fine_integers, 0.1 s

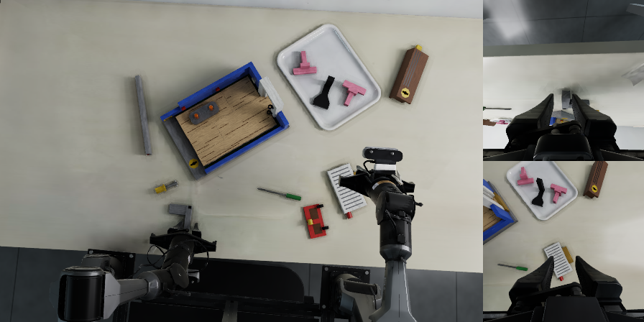R 281 -319 156, 40 0 -92, -2 -100 0, 41. L 126 112 19, 53 -4 -85, 4 100 -2, 35. Camera 127 -26 1315, 14 1 -99, 7 -100 0
28052,-31903,15617,-30755,262,-6400,4086,12595,11242,1935,489,25781,-443,3534

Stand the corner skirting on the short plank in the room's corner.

28041,-31918,15595,-30755,261,-6399,4168,12743,11707,1731,510,25715,-88,3642
